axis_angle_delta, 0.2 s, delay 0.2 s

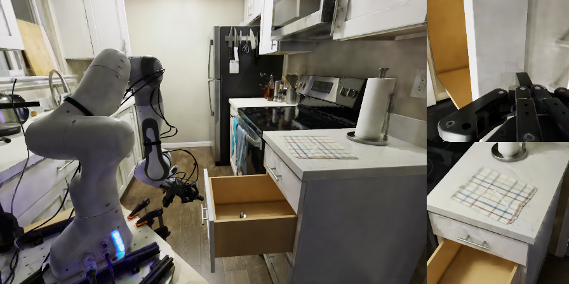R 458 69 -259, 61 -57 -54, -39 38 -84, 0. Camera -139 -565 362, 69 63 -35, 67 -74 -2

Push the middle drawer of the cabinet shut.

position: 3.3 -3.3 0.0; rotation: -0.73 0.68 -0.06 0.5
